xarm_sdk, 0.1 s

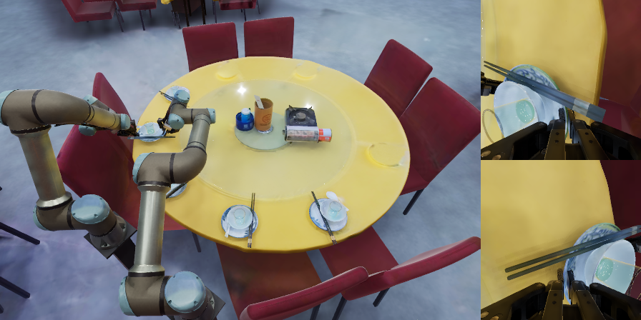R 566 493 36, -22 45 -86, -40 77 50, 8. L 460 610 38, 40 -29 -87, -70 51 -50, 7. Camera -96 -548 1127, 52 40 -76, 59 -80 -1
right.set_servo_cartesian([566.1, 493.0, 36.1, 149.8, 0.5, -152.6])
right.set_gripper_position(77)
left.set_servo_cartesian([460.0, 609.9, 37.8, -150.2, 0.1, -126.2])
left.set_gripper_position(68)

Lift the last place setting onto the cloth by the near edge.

right.set_servo_cartesian([564.2, 493.5, 31.4, 149.7, 0.1, -152.5])
right.set_gripper_position(2)
left.set_servo_cartesian([458.8, 610.1, 33.3, -150.2, 0.0, -126.2])
left.set_gripper_position(3)
